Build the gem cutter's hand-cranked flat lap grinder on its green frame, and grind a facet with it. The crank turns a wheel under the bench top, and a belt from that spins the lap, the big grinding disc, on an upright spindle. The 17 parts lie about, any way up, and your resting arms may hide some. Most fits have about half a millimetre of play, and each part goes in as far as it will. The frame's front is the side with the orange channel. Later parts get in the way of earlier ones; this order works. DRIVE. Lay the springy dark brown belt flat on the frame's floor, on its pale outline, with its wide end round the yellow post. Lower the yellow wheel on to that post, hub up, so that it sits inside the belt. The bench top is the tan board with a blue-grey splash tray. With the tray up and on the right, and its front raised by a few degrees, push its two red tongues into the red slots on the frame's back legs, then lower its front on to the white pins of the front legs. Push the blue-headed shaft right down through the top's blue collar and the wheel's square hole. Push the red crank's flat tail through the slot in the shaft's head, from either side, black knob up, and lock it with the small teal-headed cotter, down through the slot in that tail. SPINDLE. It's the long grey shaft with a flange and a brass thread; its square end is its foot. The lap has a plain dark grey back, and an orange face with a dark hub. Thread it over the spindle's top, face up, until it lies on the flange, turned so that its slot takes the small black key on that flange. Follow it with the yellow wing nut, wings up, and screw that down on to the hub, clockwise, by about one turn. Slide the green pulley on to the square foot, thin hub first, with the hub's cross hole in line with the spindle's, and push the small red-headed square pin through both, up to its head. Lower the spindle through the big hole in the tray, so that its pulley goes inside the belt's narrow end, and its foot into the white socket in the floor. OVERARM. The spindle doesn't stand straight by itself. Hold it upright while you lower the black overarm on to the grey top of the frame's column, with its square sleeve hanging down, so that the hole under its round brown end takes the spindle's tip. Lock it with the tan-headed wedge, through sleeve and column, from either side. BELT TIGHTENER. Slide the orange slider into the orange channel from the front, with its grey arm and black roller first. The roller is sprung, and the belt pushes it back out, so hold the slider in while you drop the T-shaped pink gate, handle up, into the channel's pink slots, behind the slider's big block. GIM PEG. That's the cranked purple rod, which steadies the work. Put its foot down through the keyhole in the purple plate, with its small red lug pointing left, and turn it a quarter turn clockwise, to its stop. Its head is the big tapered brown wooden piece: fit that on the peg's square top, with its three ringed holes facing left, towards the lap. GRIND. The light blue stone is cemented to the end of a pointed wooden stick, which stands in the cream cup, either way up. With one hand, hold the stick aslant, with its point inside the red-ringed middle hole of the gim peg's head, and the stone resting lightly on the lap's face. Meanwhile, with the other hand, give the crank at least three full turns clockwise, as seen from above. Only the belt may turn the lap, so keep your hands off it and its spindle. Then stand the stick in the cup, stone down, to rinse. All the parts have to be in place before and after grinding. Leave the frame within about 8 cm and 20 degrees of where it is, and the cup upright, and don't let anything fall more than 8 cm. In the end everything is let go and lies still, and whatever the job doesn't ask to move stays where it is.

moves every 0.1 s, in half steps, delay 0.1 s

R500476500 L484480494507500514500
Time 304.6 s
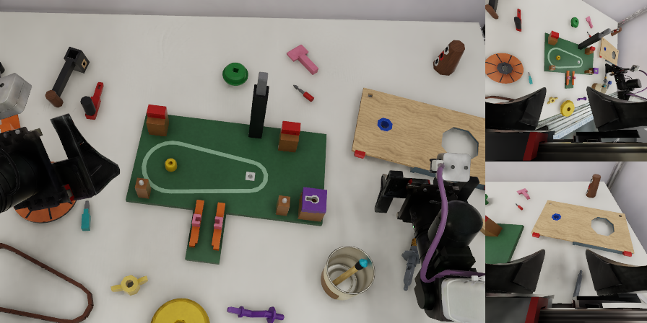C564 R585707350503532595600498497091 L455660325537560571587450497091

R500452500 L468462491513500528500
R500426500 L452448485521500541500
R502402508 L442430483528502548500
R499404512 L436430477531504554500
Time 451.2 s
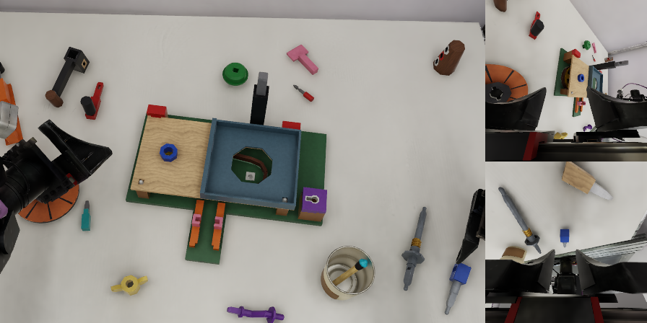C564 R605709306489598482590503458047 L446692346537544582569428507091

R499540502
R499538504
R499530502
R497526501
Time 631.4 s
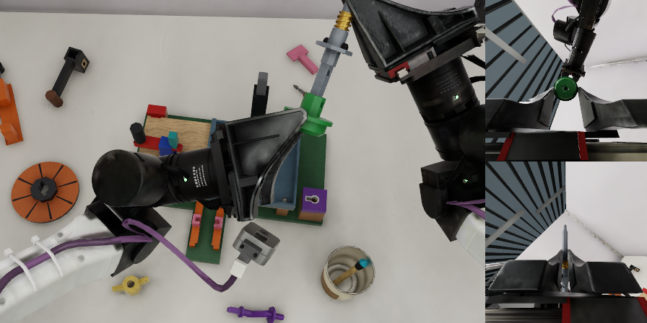C564 R530593348444442559498572569012 L521614324593462500532579552052

L503502495
L503504495
L503504495
L503504495
L503504495
L503502495
L503502495
L503504495
R497498498501496498490 L502502497
R491494499501496496490 L502502497
R491494499501496496490 L502504497
R493494500501496496490 L502502497
R496496499 L502504497
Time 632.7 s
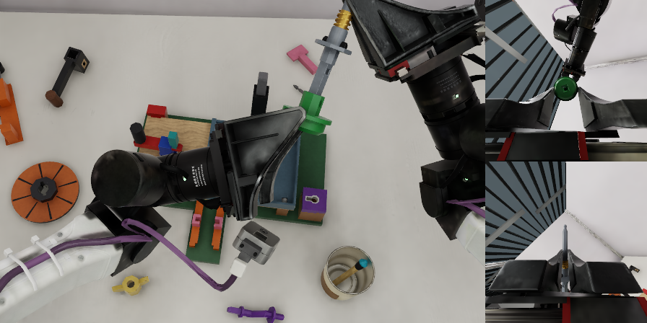C564 R530593348443442558498572570012 L521614324592462501532579552052

R497498501 L502504497
L504504498
R497498501 L504504498
L502504497
L502504497
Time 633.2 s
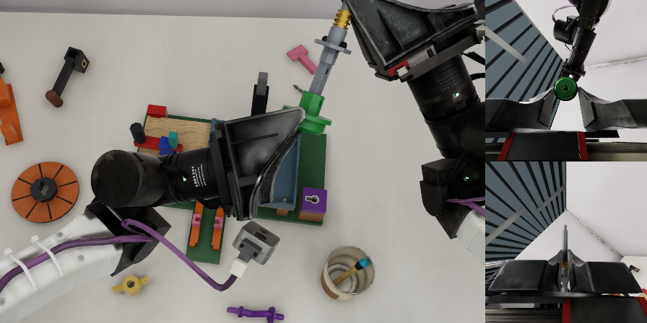C564 R529592348442442558498572570012 L520614324592462501533579552052

L502504497
L504504498
L504504498
L502504497
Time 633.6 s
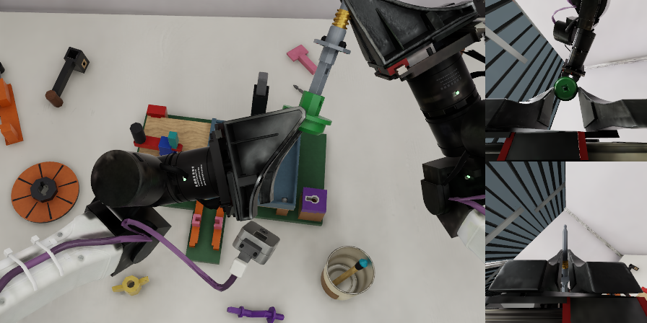C564 R529593348442443558498572569012 L520614324592462501532579552052

L502504497
L502504497
L502504497
L501504498
L503504499
L503504499
L501504498
L501504498
L503504499
L503504499
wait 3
R495500497501498498490
R490502493501494498490
R487504491501492496490
R487504491501494496490
R487504491501494496490
R487504494499494497490
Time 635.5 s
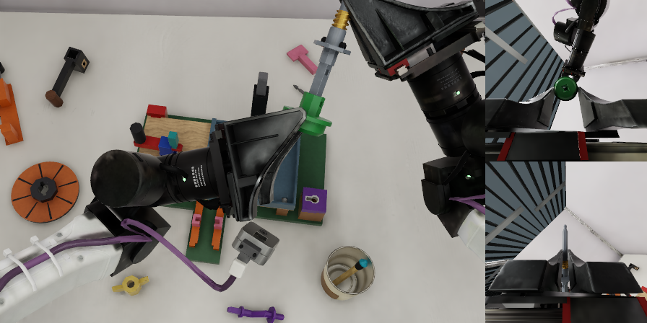C564 R529593348441443557498572569012 L521614324592462500533579552052

R487504494499494497490
R488504492499494497490
R487504494499494497490
R487504494
R489504495
R489504495
R491504496
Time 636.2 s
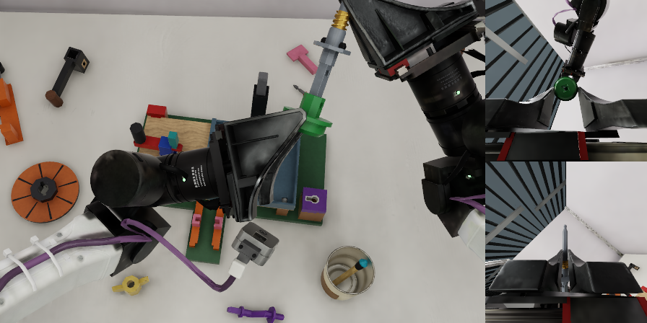C564 R529592347440443557498572569012 L521614324592462500533579552052

R494504491502502501490 L500502500
R498506489502506504490 L498500499
R498506489502506504490
R499506490502506504490
R501510491502506501490 L502504501
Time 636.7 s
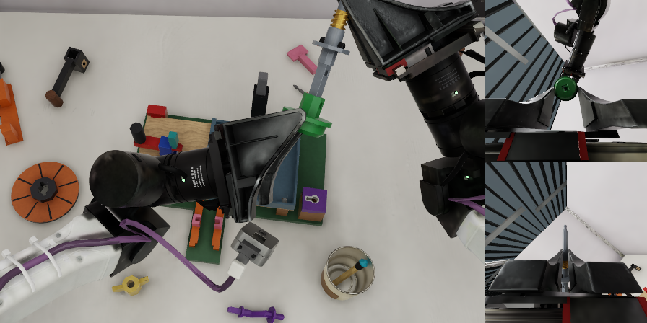C564 R528592347441443557497572569012 L520613323592462499533578552052

R501512491 L502506501
R501512491 L502506501
R503512492 L501506503
R503512492 L501506503
R503512492 L502506504
R502508494504498505490 L502506504
R501502496504492508490 L502506504
R503504492508490510490 L502506504
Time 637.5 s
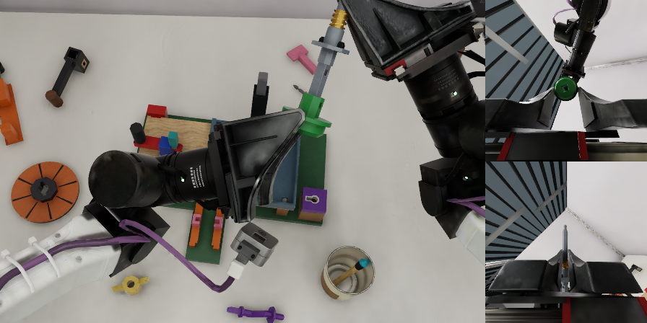C564 R528591347442442557497572570012 L520613323592461499533578553052

R504506491510488514490 L502506504
R502510487509492511490 L502508504
R501516484506496509490 L503508507
R501520484504498505490 L503510507
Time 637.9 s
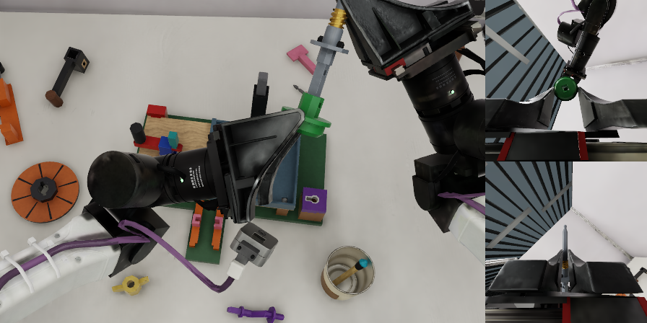C564 R528590346442437552490569572012 L520613323592461499534578553052

R498524484 L503510507
R495526482 L503508507
R502520487 L501508506
R503516488 L501508506
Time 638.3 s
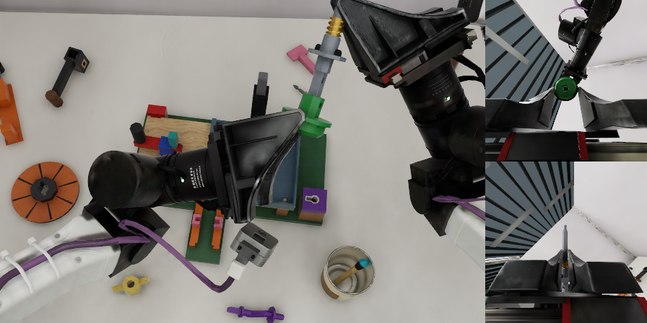C564 R527592345442437551488569572012 L520613323592462499533578553052

R502514487 L501506506
R501514488 L501506506
R501514488 L499506504
R501514488 L499506504
R499514487 L501506503
R501514488 L501504503
R498516484 L501506503
R496520481 L499504504
R496522478 L499504504
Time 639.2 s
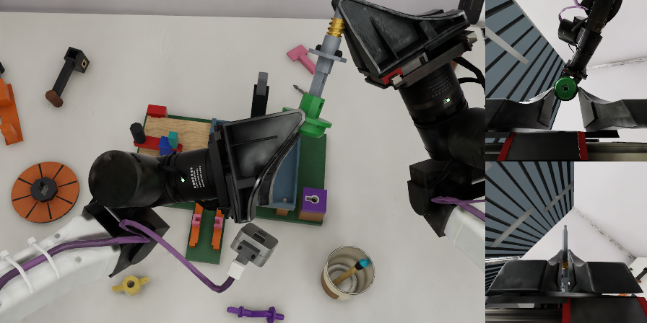C564 R527592345443436551488569572012 L520613323592462499533579553052

R493524474 L499504504
R492524473 L499504504
R490524472 L499504504
R490522472505498496490 L499504504
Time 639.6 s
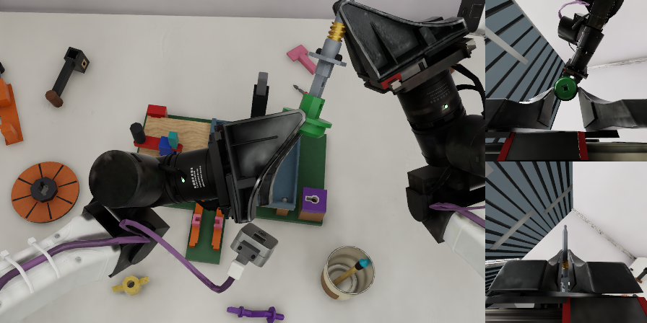C564 R528594345444436553488569571012 L520614323593462499533579552052

R489520473505498496490 L501502503
R488518475505498496490 L501502503
R488518475506498494490 L499502504
R488518475506498494490 L499502504
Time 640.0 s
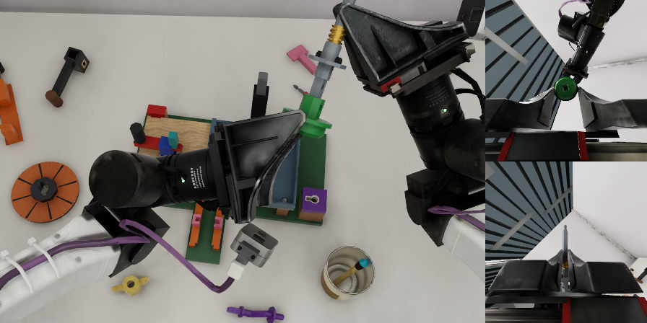C564 R528594344445436553487569571012 L520614323593462499533579552052

R489518476506498494490 L498502506
R488518478506496494490 L499502504
R487518477504496493490 L499502504
R489522476504498493490 L498500503
R489526476504498493490 L495498504
R489526476504498493490 L493496503
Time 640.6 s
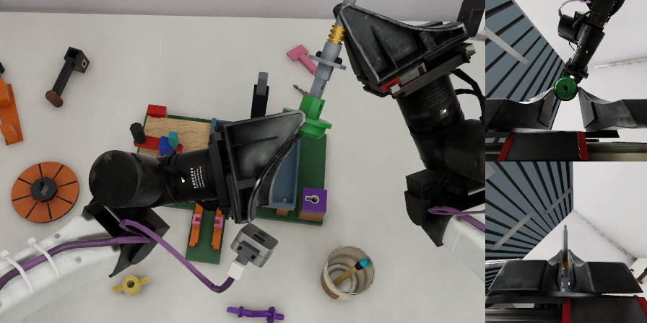C564 R528594344446435553488569571012 L520614323593462499532579552052

R489524476504498493490 L492494502
R488522475504498493490 L491492499
R488520475506498492490 L491492499
R487520477506496492490 L493492500
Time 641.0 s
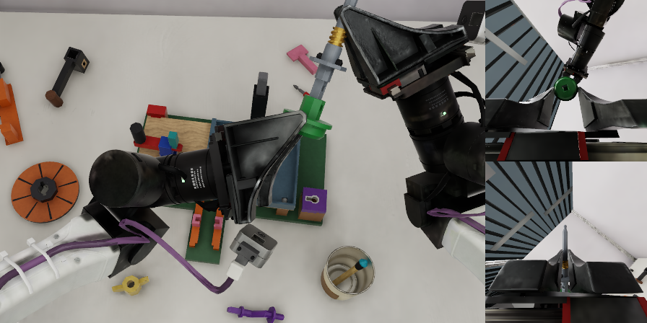C564 R528595344446435554487569571012 L520614323593463499532579552052

R488520478506496492490 L492492502
R488520478506496492490 L492492502
R488520478506496492490 L492492502
R488520478506496492490 L492492502
R488520478506496492490 L492492502
R491518482506498492490 L492492502
R493516486507498493490 L492492502
R496514488508498491490 L492492502
R497512491510498492490 L492492502
R497510491510498492490 L492492502
R497512491510498492490 L492492502
R497510491510498492490 L494492501
R497512491510498492490 L494492501
R497510491510498492490 L493492503
R497510491510498492490 L494492501
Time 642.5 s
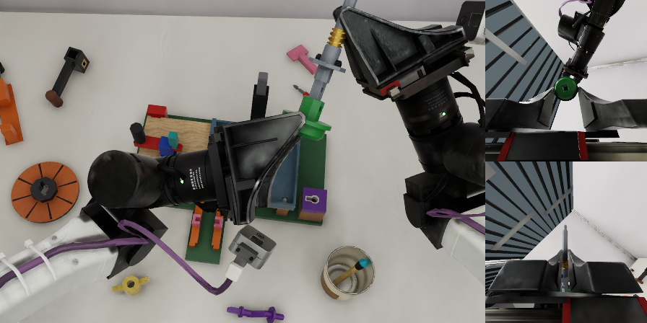C564 R528595344446435553487569571012 L520614323593463499532580552052

R498510492507500493490 L494492501
R498510492506500494490 L496492502
R497510493506500494490 L496492502
R497510493504500493490 L496492502
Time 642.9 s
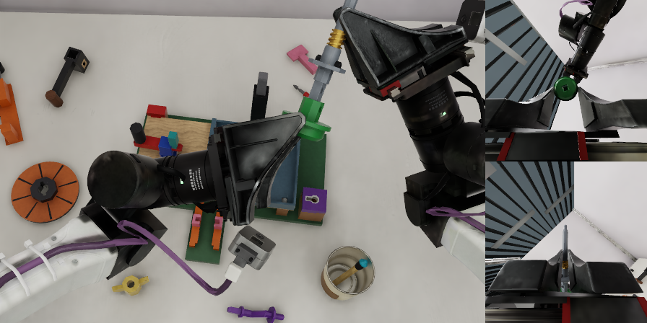C564 R528595343445434552487568572012 L520614323593464499532580551052

R496510495503500495490 L495492504
R495510497 L495490504
R494510498 L495492504
R494510498 L495492504
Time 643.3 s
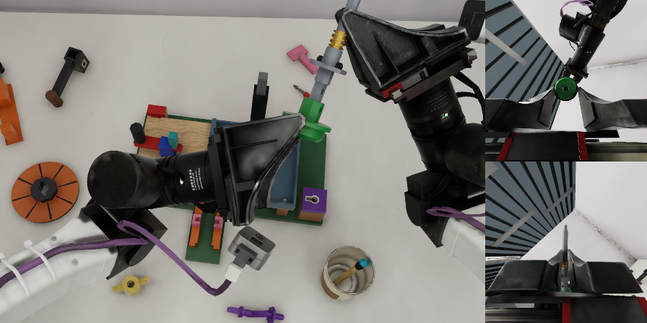C564 R528594343445434551487567573012 L520614323593464499532580552052

R491510496501498498490 L495492504
R490510493502494501490 L495492504
R488510492502492504490 L495492504
R487510491503490507490 L495492504
R486512488501490506490 L495492504
R484514487501490506490 L495492504
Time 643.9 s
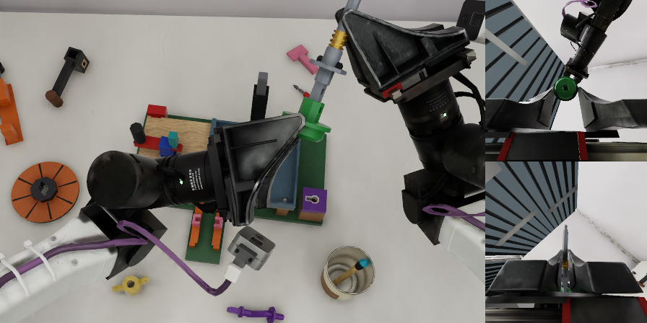C564 R528594343446432549485565574012 L520614323593464499532580552052

R482516483501492503490 L495492504
R480518479499492502490 L497492505
R478520478500492500490 L497490505
R475522476498492499490 L496488507
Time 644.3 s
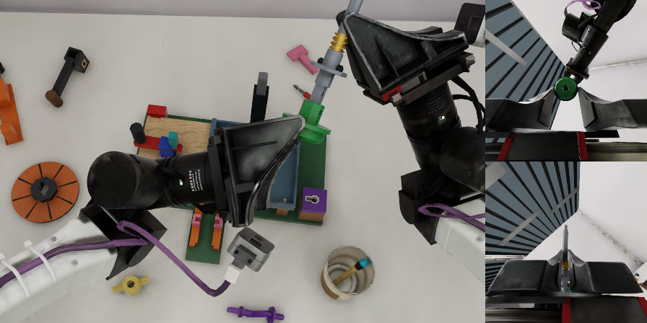C564 R529595342447430548483564575012 L520615322593464498532580551052

R475520476499492497490 L496486507
R471518478498492496490 L494486506501496496490
R470518480499490494490 L493484507502496494490
R470518480497490493490 L493484507502496494490
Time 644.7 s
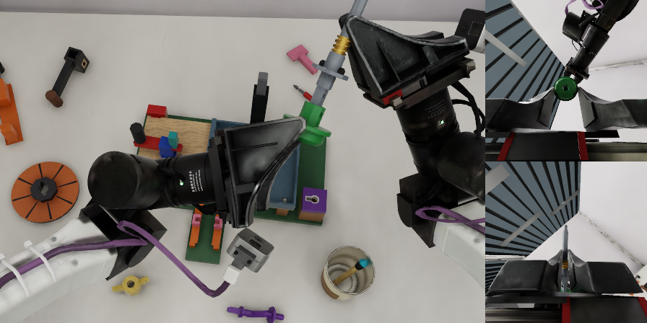C564 R530595342449429548482563576012 L521615322594465498531580551052

R470518480497490493490 L494484508502496494490
R470518480497490493490 L494484508502496494490
R470518480497490493490 L494484508502496494490
R469518482497490493490 L494484508502496494490
R474518485496494492490 L493484507502496494490
R478516486492496490490 L494484508502496494490
R483516489491500489490 L494484508502496494490
R486516493488502489490 L494484508501496496490
R491516496486504488490 L494486508502496494490
R493516500485506490490 L493486510501494496490
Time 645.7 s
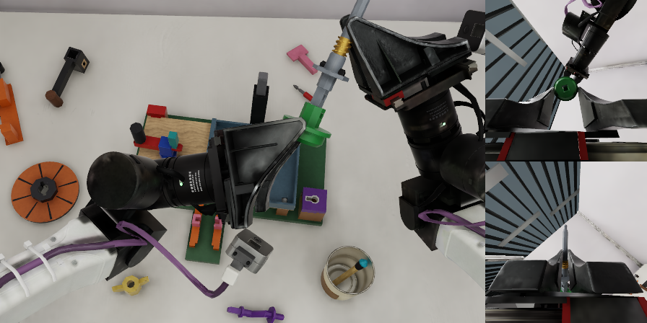C564 R530595341449430549484564575012 L521615322593465497532580550052

R492518497485506490490 L495486511502494494490
R491520496487506491490 L495488511503492495490
R488524492487504494490 L494488513503492495490
R485528490489502495490 L496488514503490495490
